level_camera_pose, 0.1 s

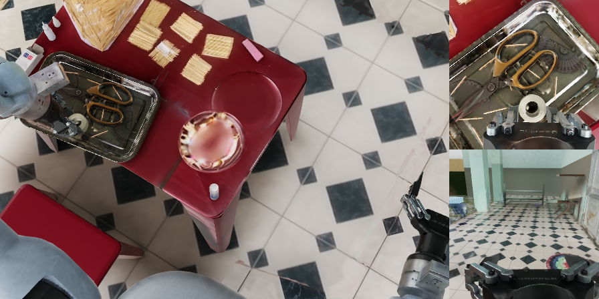R 432 1052 235, 40 24 88, 91 -2 -41, 103. L -333 1192 402, 19 98 10, 47 0 -88, 43. Camera 1210, 0 96 27, 100 0 0
R608763309540524588591498459103 L417798350519598510547500412043

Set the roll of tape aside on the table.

L419789349519598510547500412030
